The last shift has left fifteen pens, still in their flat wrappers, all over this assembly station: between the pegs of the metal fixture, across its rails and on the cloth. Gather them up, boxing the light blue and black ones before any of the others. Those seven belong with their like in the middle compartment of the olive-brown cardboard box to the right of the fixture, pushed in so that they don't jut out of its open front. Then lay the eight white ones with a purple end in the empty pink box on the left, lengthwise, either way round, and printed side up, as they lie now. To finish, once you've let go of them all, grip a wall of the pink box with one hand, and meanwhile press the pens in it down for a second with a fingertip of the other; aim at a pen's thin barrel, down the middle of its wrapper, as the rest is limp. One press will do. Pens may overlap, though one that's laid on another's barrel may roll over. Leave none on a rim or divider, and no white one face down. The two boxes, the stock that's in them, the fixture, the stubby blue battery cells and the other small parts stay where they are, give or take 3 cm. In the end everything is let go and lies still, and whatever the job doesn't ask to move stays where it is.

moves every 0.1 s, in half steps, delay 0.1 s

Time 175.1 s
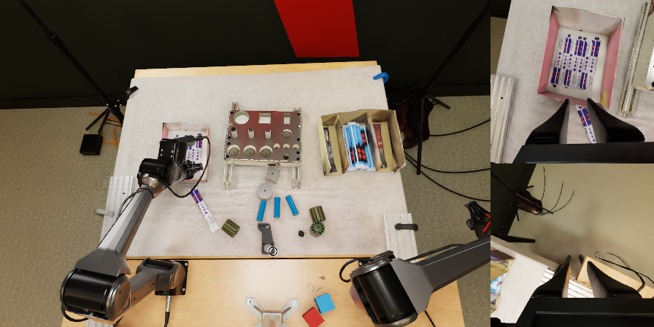C567 R632696281528595513540501408028 L441713326488595528595503531029

L560514392474456487500
L557528394476458486500
L541534417483468488500
L530532438487478490500
L517518466493488495500
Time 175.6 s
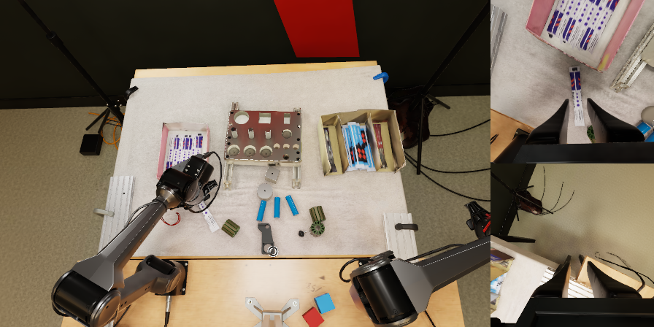C567 R632696281528595513540501408028 L450718309489598514586503551029

L510506484498494497500
L506498495
L503496498
L503496498
L503498498
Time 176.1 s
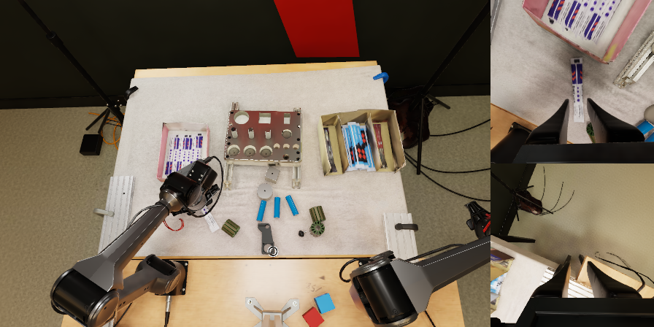C567 R632696281528595513540501408028 L450719308489599513585503553029

L503498498
L503498498
hold
hold
hold
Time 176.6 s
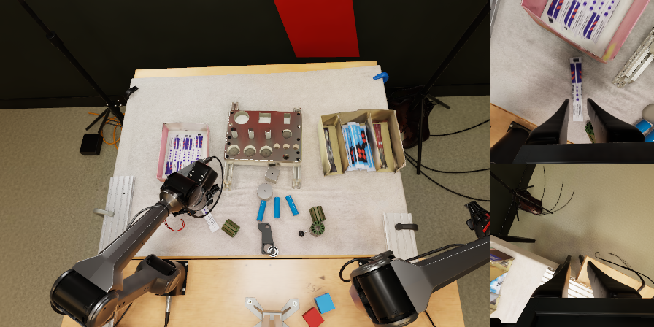C567 R632696281528595513540501408028 L451719308489599513585502553029

hold
L499514498
L498528501
L500554503
L501576507
L501576507
L501566507
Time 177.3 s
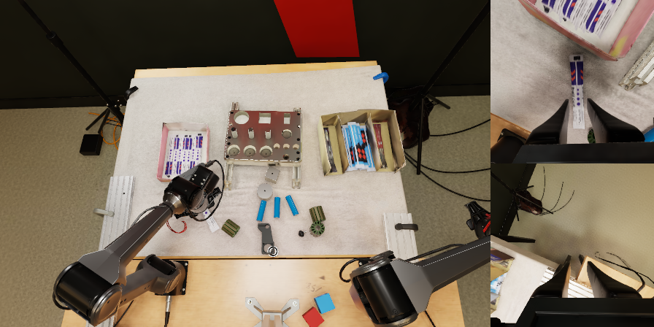C567 R632696281528595513540501408028 L451728308489599513585502553029

L501544507
L498530507
L498518504501500502471
L497512502501500502471
L496508501500500503484
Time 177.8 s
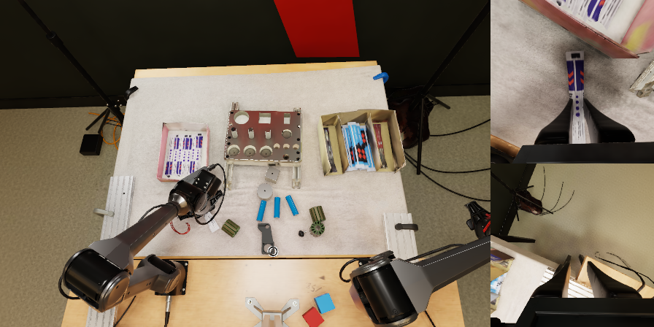C567 R632696281528595513540501408028 L451733309490599514585501553008

L496508501498500501493
L496508501498500501493
L497508500498500501493
L497496500
L497482500
L497444500
L498406501
L501394504
